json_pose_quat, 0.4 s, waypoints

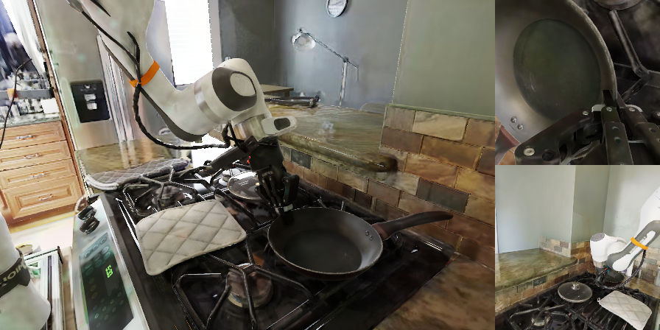R 522 -186 94, 4 -51 -86, -7 86 -51, 4. Camera 185 -569 422, 50 78 -38, 84 -55 -4
{"arm": {"position": [0.522, -0.186, 0.094], "rotation": [0.010, -0.039, 0.964, -0.264], "gripper": 0.004}}

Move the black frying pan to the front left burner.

{"arm": {"position": [0.517, -0.176, 0.185], "rotation": [0.009, -0.034, 0.964, -0.263], "gripper": 0.000}}
